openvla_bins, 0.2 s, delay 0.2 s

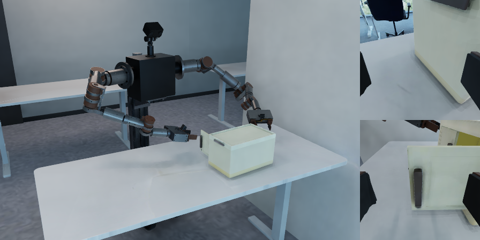R 65 84 1867, 88 8 47, 43 30 -85, 72. L 501 46 1978, 4 64 -76, -100 1 -4, 72. Base. Camera 869, 0 -94 -34

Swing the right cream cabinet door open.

done
